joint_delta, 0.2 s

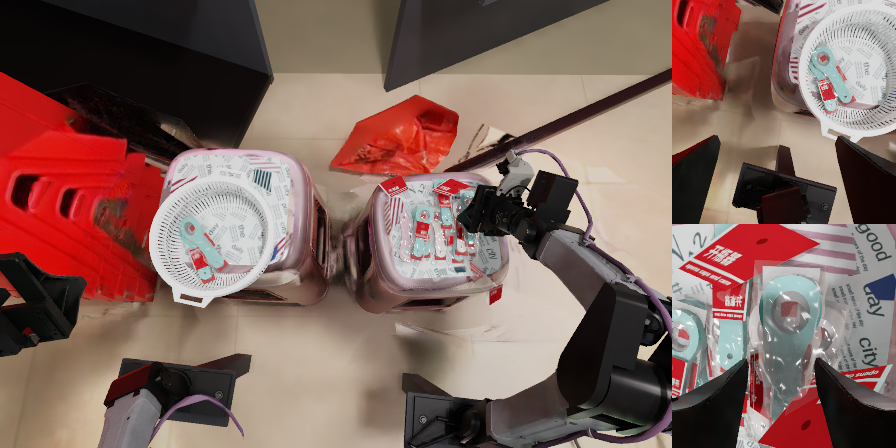R joints -10 114 61 -6 -24 -7, 415 -290 46, 53 31 -79, 15 -95 -28, 49. L joints 30 50 87 -80 12 10, 155 337 392, 73 19 -66, 25 -97 1, 87. Camera 156 -13 806, 27 3 -96, 11 -99 0

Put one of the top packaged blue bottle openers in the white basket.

R497500501499502501499 L500500501500500500500
